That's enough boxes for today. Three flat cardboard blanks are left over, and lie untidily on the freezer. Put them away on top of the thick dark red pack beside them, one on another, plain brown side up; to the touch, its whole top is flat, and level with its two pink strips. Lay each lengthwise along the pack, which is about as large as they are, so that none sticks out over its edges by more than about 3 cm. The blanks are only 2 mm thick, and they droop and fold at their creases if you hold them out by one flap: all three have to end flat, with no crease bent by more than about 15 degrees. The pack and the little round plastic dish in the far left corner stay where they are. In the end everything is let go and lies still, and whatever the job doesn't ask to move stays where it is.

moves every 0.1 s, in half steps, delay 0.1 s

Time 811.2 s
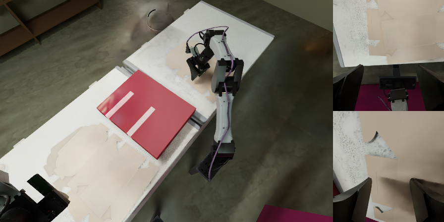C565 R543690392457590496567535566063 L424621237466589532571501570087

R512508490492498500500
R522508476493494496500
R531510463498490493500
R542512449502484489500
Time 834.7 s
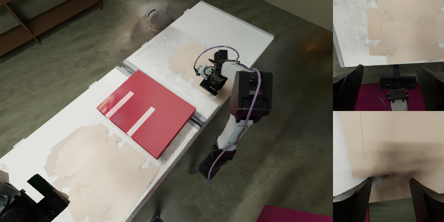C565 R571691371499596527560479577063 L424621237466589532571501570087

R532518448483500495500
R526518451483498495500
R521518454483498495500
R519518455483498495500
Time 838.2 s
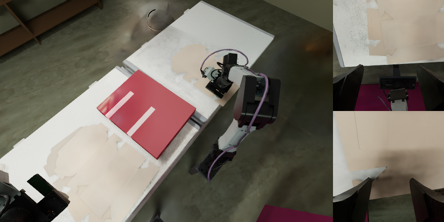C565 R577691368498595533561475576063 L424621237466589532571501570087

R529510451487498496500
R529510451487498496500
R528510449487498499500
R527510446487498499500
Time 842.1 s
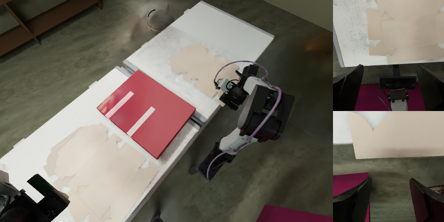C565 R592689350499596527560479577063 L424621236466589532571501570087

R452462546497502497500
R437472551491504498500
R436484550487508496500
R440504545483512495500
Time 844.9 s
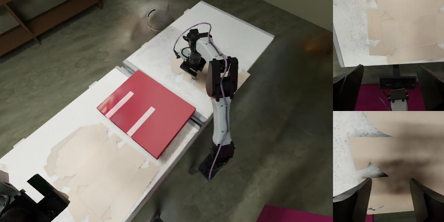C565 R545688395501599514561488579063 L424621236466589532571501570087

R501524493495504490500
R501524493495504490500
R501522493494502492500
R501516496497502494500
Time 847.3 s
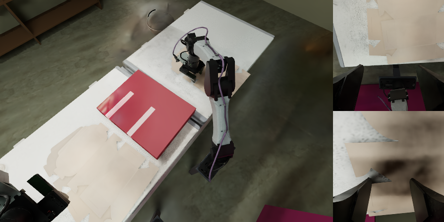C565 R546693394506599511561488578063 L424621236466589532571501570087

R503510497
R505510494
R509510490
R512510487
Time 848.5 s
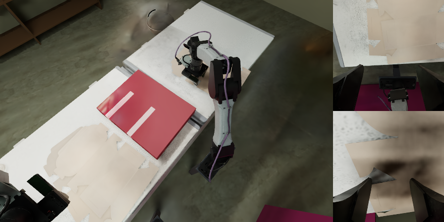C565 R550693388506599513562486578063 L424621236466589532571501570087

R532510477
R532510477
R532510477
R530508479
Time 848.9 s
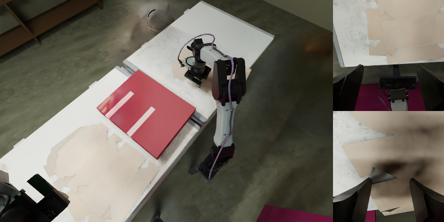C565 R553693384506599513562486577063 L424621236466589532571501570087

R530508479
R530508479
R530508479
R530508479
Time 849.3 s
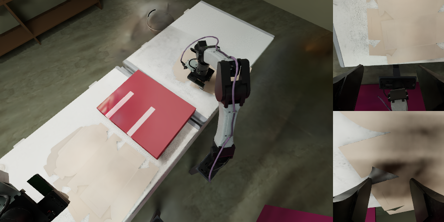C565 R557693381507599513562486577063 L424621236466589532571501570087

R529508478
R529506478
R527506479
R522506485
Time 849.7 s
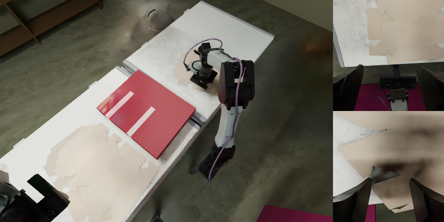C565 R561693377507599512562486577063 L424621236466589532571501570087

R518506486
R516506488
R516506488
R518506486
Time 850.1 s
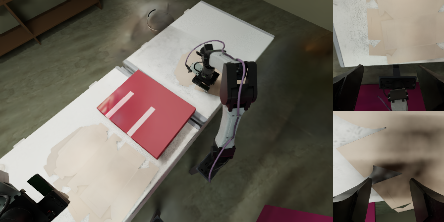C565 R563693375507599513562486577063 L424621236466589532571501570087

R519506485
R514506488
R510506493
R506506497
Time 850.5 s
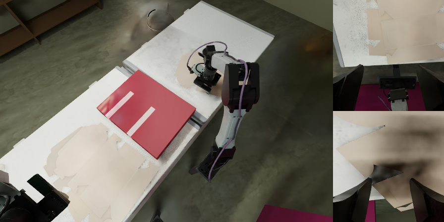C565 R564693374507599512562486577063 L424621236466589532571501570087

R506506497
R506506497
R506506497
R504506496
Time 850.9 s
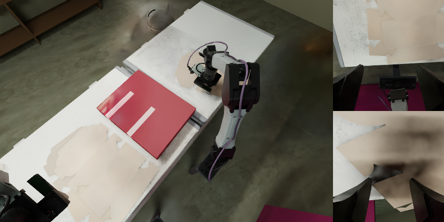C565 R565693374506599512561486578063 L424621236466589532571501570087

R503506497
R501504496
R500504497
R500504497
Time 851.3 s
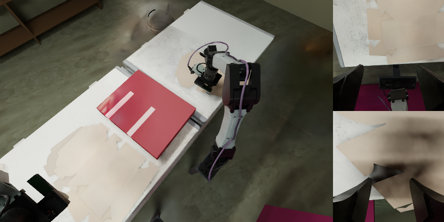C565 R565693374506599512561487578063 L424621236466589532571501570087

R500504497
R501504499
R501504499
R501504499
R501504499
R501504499
R494488497
R487472493
R488460492500498500500
R491446489503496500500
R499424486518490495495
R506404484534482493495
R526410475542476490494
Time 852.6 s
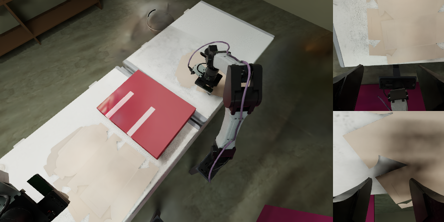C565 R565688368506599514559486580059 L424621236466589532571501570087

R542424484549472491500
R559446489552470488495
R565456494553470486500
R561458502556466486494
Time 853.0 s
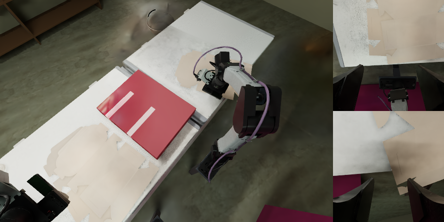C565 R575682358508595531549469582053 L424621236466589532571501570087

R557456509559464489500
R554458512562462489495
R547460516559464489500
R530458530549466488500
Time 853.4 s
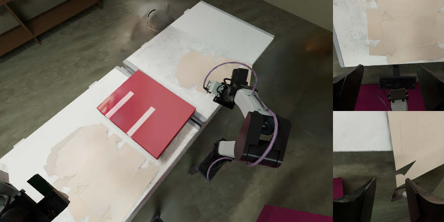C565 R586683349506586550539452578047 L424621236466589532571501570087

R517466540545468490500
R510474542542472490500
R509482535538476491500
R507474536535480491500
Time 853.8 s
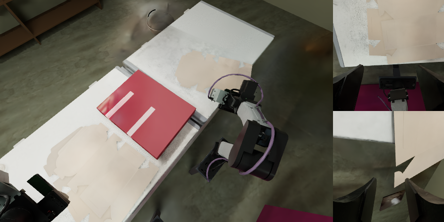C565 R589687348502580560530443576047 L424621236466589532571501570087

R507464542535482491500
R505464542529486492500
R502468540525490493500
R500472538522492493500
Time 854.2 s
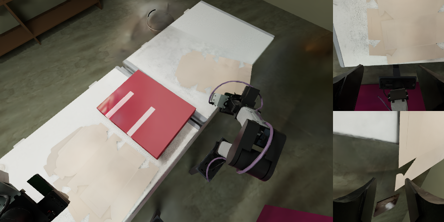C565 R589688349500576565526437573047 L424621236466589532571501570087

R501480534518494495500
R501484531517494496500
R501480531514494497500
R500476530514494497500
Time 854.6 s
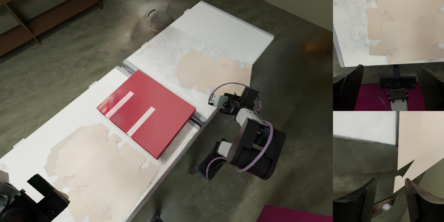C565 R589689349500575566525436572047 L424621236466589532571501570087

R503472530514496497500
R501472528514496497500
R500474527513496498500
R500474527513496498500
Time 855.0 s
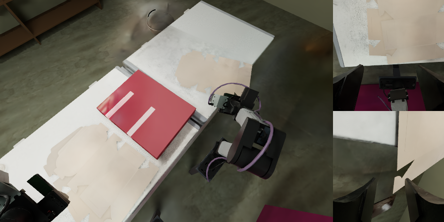C565 R590688350501574568524434571047 L424621236466589532571501570087

R500476524511496500500
R501480520508496500500
R499484516507498498500
R502486513
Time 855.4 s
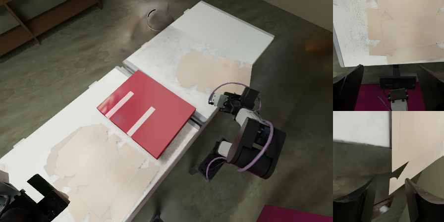C565 R589687352500572570524432570047 L424621236466589532571501570087

R503488511
R505492507
R503496503
hold
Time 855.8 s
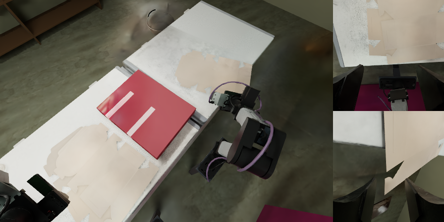C565 R590686353500570571523431568047 L424621236466589532571501570087

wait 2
R502512507
R502522518
R504526525
R507518528
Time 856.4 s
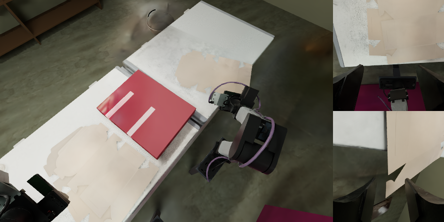C565 R589690355498572569523433570047 L424621236466589532571501570087

R511506529504504498500
R514500526506504497495
R512502522503506497495
R509506517501506499500
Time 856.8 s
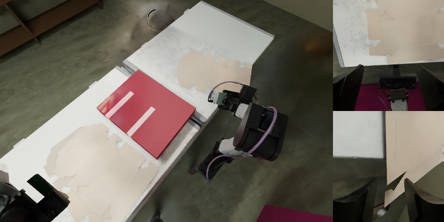C565 R590691358498571570522432569042 L424621236466589532571501570087

R508506512
R509506511501506499500
R510506509501506499500
R509506508
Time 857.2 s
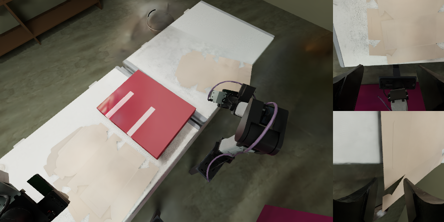C565 R590693360498571571522431569042 L424621236466589532571501570087

R509502505499506499500
R509500502
R508500500499506499500
R507504495499506499500
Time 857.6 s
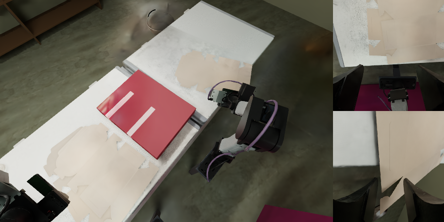C565 R591692361498570571522431569042 L424621236466589532571501570087

R505506494497506500500
R504506496
R501506496
R500504497
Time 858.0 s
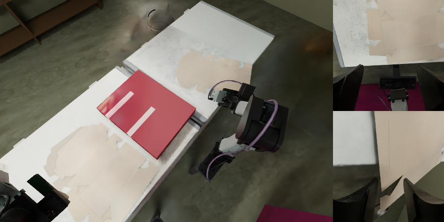C565 R591693361500571571523431569042 L424621236466589532571501570087

hold
hold
hold
R493502502500500500493
R487502505500500500493
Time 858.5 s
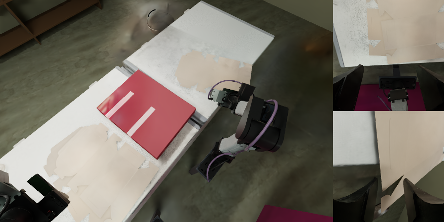C565 R591693361500571571523431569040 L424621236466589532571501570087

R485502505500500500488
R489504503500500500492
R496496499500502500488
R500486497500502500493
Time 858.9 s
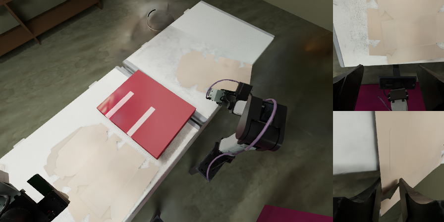C565 R589693362500571571523431569023 L424621236466589532571501570087

R500478497500500500489
R500468500500500500492
R502460507501500499490
R503460508501500499492
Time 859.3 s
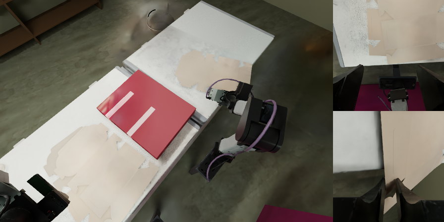C565 R589691362500571571523431569014 L424621236466589532571501570087

R502468507500500500492
R503476503499500501495
R501482499499500501490
R498486496500500500492
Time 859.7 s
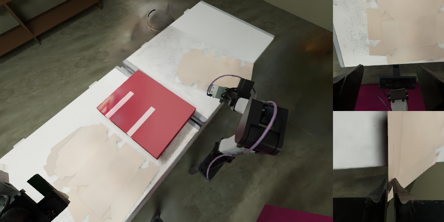C565 R590688364500570571523431568006 L424621236466589532571501570087

R498490493499500501494
R498496490496500502495
R498498490
R495498490
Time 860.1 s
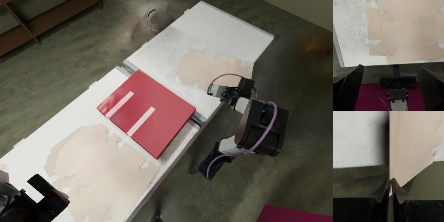C565 R590686365501570572523430568004 L424621236466589532571501570087

R497500492
R498502493
R498504496
R498504496
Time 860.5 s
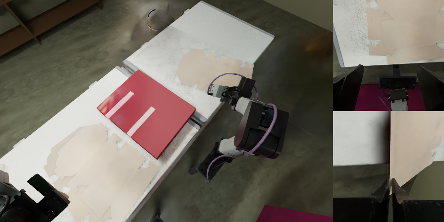C565 R590686364500570571523431568003 L424621236466589532571501570087

R497504497
R498504496
R499504499
R500504497
R499504499
R499504499
R499504499
R500504497
R500504497500500500525
R499504499500500500525
R499502501501500499519
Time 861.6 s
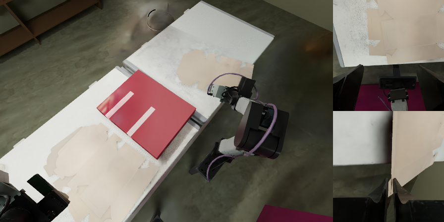C565 R589687363500572569524433570027 L424621236466589532571501570087

R502496507
R505494507
R505494507
R503494506
R495494509506502500500
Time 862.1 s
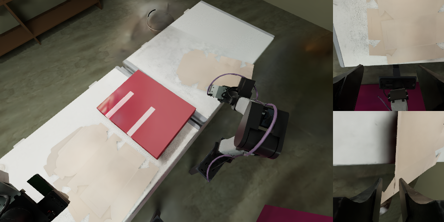C565 R589687363500572570523432570027 L424621236466589532571501570087

R486492509
R467490516504500504500
R453492519503500506500
R443492524505498507500
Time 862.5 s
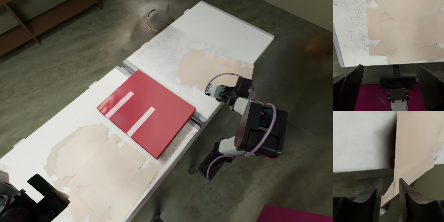C565 R584687365498571570523432570027 L424621236466589532571501570087

R446492526506500505500
R461492521506502505500
R473496521504504504500
R480502519502504504500
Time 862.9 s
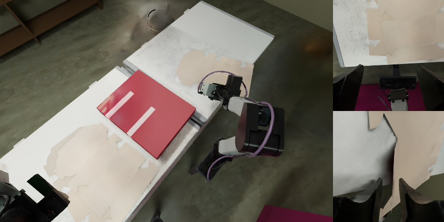C565 R575686368493570571523431569027 L424621236466589532571501570087

R481502521
R484498521
R493494526504504501490
R496494529506504500490
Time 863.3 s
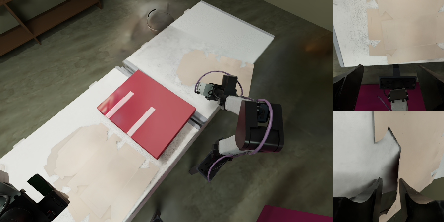C565 R572688369493571571523432570024 L424621236466589532571501570087

R496498529504504501494
R497498521
R498496520501502501492
R502494518501502501492
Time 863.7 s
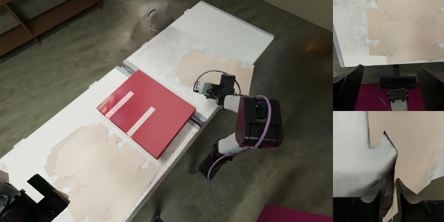C565 R572688371494569572524431569015 L424621236466589532571501570087

R501492517501502501485
R501492514500500503489
R499496510
R497506500494500503500
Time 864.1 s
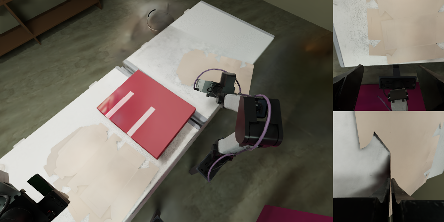C565 R572686373495567574524429566002 L424621236466589532571501570087

R496506502494500503500
R497506500494500503500
R497506500494500503499
R497504500
R497506500
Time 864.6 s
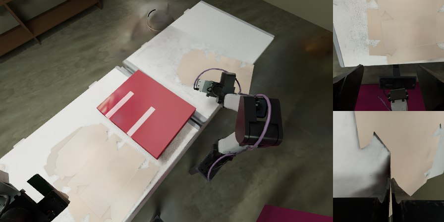C565 R572686373495568573524430567002 L424621236466589532571501570087

R499506499
R497506497
R497506497
R496506496
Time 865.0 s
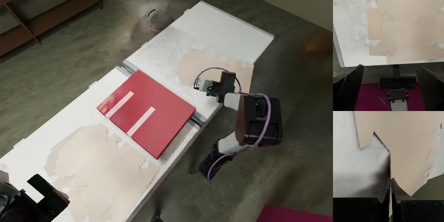C565 R572686374495568573524430567002 L424621236466589532571501570087

R498504496
R498504496
R497504497
R496504496
R491490495
R486476492496500502499
R470452489493506505499
R456428486492510503499
R444414490494516503499
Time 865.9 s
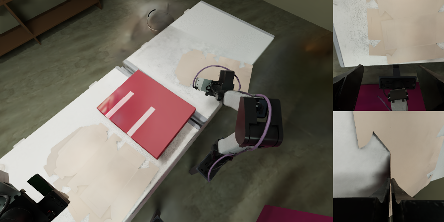C565 R567685371492573567526436572002 L424621236466589532571501570087

R444408493497520503499
R447412495500524500499
R449416497501528499499
R473428503508526497499
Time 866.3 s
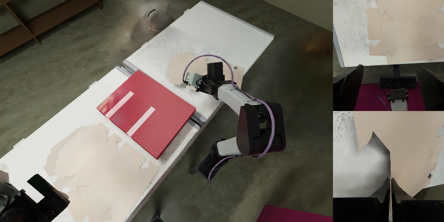C565 R551676369492580559531446578002 L424621236466589532571501570087

R473430505511526497499
R468432506508528497499
R479436511510524495499
R464436513511522497499
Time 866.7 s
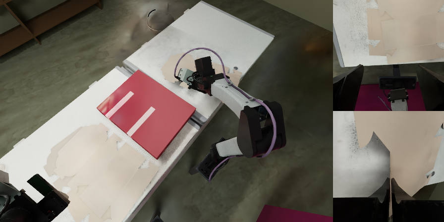C565 R543671367494582557537448577002 L424621236466589532571501570087

R465446509508524497499
R474450511508522494499
R472450513508520497499
R481452512510520495498
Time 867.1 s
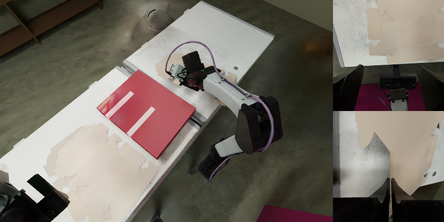C565 R535667366496584554542452577002 L424621236466589532571501570087

R482454514510518495499
R485458513511516494499
R491460516513514495499
R495462517513514495498
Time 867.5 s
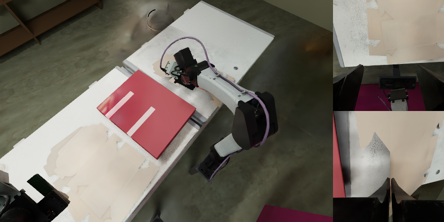C565 R531665365499585552546454576002 L424621236466589532571501570087

R497462519513514495499
R497462519513512495499
R497464519511512494499
R497464519511512494499
